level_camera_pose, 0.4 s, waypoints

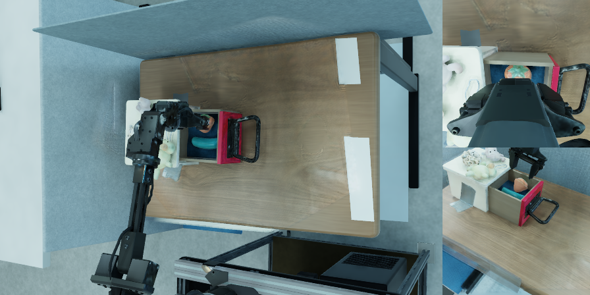R -528 795 48, -15 99 -1, 99 14 -4, 49. Camera 913, -50 87 0, 87 50 0
R368699262485599499599514496049

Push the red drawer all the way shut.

R403704255496600500600504496048
